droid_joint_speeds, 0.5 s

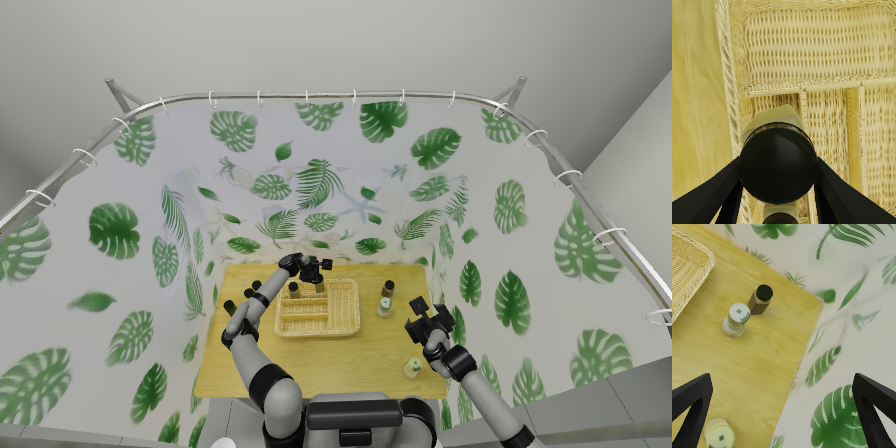R joints -135 108 -115 -142 78 48 9, 274 -257 411, 77 -2 -64, 30 -87 38, 89. L joints -56 33 -49 -80 -2 22 -77, 543 94 204, -4 -34 -94, -99 11 0, 44. Camera -66 33 1265, 65 -3 -76, -5 -100 -1

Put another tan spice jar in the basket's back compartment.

[0.00, 0.00, 0.00, 0.00, 0.00, 0.00, 0.00, 0.01, 0.03, 0.04, 0.06, 0.11, -0.04, -0.22, -0.07, 1.00]
